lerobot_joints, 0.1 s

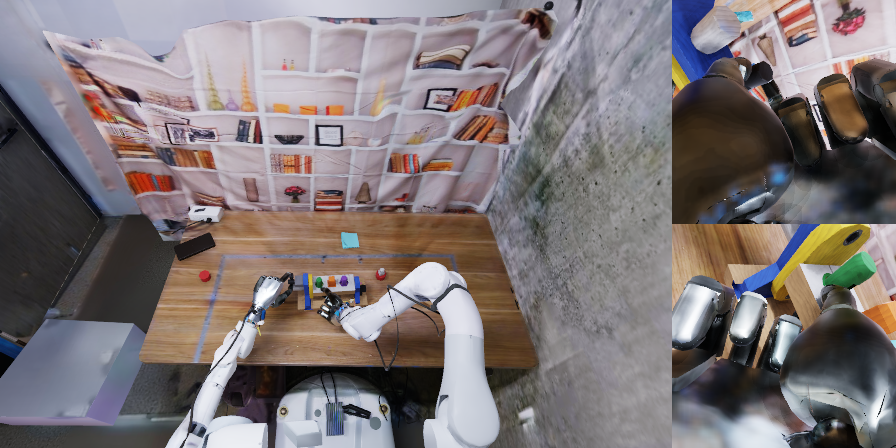R joints 48 -11 -144 -116 -152 45 3, 544 52 100, 90 43 -10, 11 2 99, 27, tips 43 -149 238, 44 -186 237, 36 -146 143, 59 -145 137, 72 -151 119. L joints 61 35 13 -91 60 -16 32, 564 169 145, 63 -48 -61, 72 4 70, 14, tips -40 161 221, -41 188 220, -21 159 126, 2 160 127, 18 171 111. Camera -65 37 1289, 62 -3 -78, -2 -100 2
{"right_j1.pos": 48.4, "right_j2.pos": -11.1, "right_j3.pos": -144.3, "right_j4.pos": -115.6, "right_j5.pos": -151.9, "right_j6.pos": 45.2, "right_j7.pos": 3.0, "right_grip.pos": 29, "right_thumb_x.pos": 43.1, "right_thumb_y.pos": -148.7, "right_thumb_z.pos": 237.8, "right_index_x.pos": 44.2, "right_index_y.pos": -185.5, "right_index_z.pos": 237.2, "right_middle_x.pos": 36.0, "right_middle_y.pos": -145.8, "right_middle_z.pos": 142.9, "right_ring_x.pos": 59.4, "right_ring_y.pos": -145.4, "right_ring_z.pos": 137.5, "right_little_x.pos": 71.8, "right_little_y.pos": -151.1, "right_little_z.pos": 118.6, "left_j1.pos": 60.6, "left_j2.pos": 35.1, "left_j3.pos": 13.1, "left_j4.pos": -91.5, "left_j5.pos": 59.7, "left_j6.pos": -16.4, "left_j7.pos": 32.4, "left_grip.pos": 15, "left_thumb_x.pos": -40.1, "left_thumb_y.pos": 161.1, "left_thumb_z.pos": 221.0, "left_index_x.pos": -40.9, "left_index_y.pos": 187.6, "left_index_z.pos": 220.3, "left_middle_x.pos": -20.7, "left_middle_y.pos": 159.5, "left_middle_z.pos": 126.4, "left_ring_x.pos": 1.8, "left_ring_y.pos": 160.0, "left_ring_z.pos": 126.6, "left_little_x.pos": 18.1, "left_little_y.pos": 171.4, "left_little_z.pos": 111.1}

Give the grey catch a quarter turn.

{"right_j1.pos": 48.4, "right_j2.pos": -11.1, "right_j3.pos": -144.3, "right_j4.pos": -115.6, "right_j5.pos": -151.8, "right_j6.pos": 45.0, "right_j7.pos": 2.9, "right_grip.pos": 0, "right_thumb_x.pos": 43.1, "right_thumb_y.pos": -148.5, "right_thumb_z.pos": 237.8, "right_index_x.pos": 44.2, "right_index_y.pos": -185.4, "right_index_z.pos": 237.1, "right_middle_x.pos": 35.9, "right_middle_y.pos": -145.9, "right_middle_z.pos": 142.7, "right_ring_x.pos": 59.4, "right_ring_y.pos": -145.4, "right_ring_z.pos": 137.5, "right_little_x.pos": 71.8, "right_little_y.pos": -151.1, "right_little_z.pos": 118.6, "left_j1.pos": 61.1, "left_j2.pos": 35.5, "left_j3.pos": 12.4, "left_j4.pos": -94.1, "left_j5.pos": 57.0, "left_j6.pos": -15.9, "left_j7.pos": 26.5, "left_grip.pos": 12, "left_thumb_x.pos": -40.1, "left_thumb_y.pos": 161.1, "left_thumb_z.pos": 221.0, "left_index_x.pos": -40.9, "left_index_y.pos": 187.6, "left_index_z.pos": 220.3, "left_middle_x.pos": -20.8, "left_middle_y.pos": 159.5, "left_middle_z.pos": 126.4, "left_ring_x.pos": 1.8, "left_ring_y.pos": 160.0, "left_ring_z.pos": 126.6, "left_little_x.pos": 18.1, "left_little_y.pos": 171.4, "left_little_z.pos": 111.1}
